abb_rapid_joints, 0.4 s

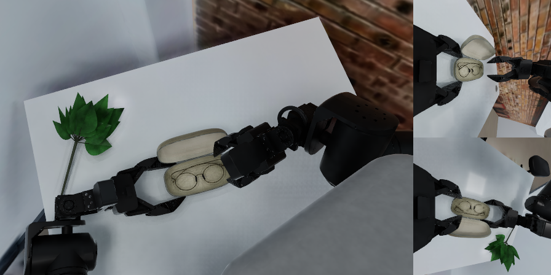R joints -31 -45 64 -133 12 54 54, 306 -16 67, 7 48 -87, 96 19 19, 53. L joints 3 22 -7 -79 -3 -24 -79, 316 85 12, 0 -93 -37, -99 5 -11, 72. Camera 160 70 840, 28 -9 -96, -31 -95 0
T_ROB_R: MoveAbsJ [-31.4,-44.9,64.4,-133.3,11.6,53.8,54.1], vmax, fine, tool0;
T_ROB_R: g_MoveTo 53.4;
T_ROB_L: MoveAbsJ [2.6,22.2,-6.9,-78.6,-3.0,-23.5,-78.8], vmax, fine, tool0;
T_ROB_L: g_MoveTo 72.3;

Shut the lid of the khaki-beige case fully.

T_ROB_R: MoveAbsJ [-31.6,-45.7,63.7,-134.6,11.2,54.6,54.5], vmax, fine, tool0;
T_ROB_R: g_MoveTo 52.6;
T_ROB_L: g_MoveTo 54.6;
